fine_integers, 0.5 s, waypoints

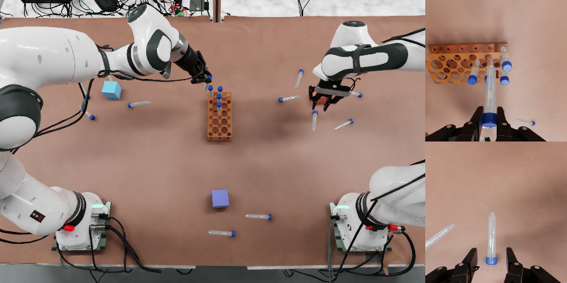R 418 -422 85, -36 2 -93, 20 98 -6, 42. L 472 45 220, 0 -52 -85, 100 -4 3, 21. Camera -91 18 1045, 35 1 -94, 0 -100 -1
41824,-42229,8462,-2957,-27626,294,4210,47233,4521,22034,19545,18599,-5210,2075

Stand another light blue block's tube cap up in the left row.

42446,-42910,6825,-2850,-25593,-680,4171,46528,4499,21593,18371,18000,-6244,14
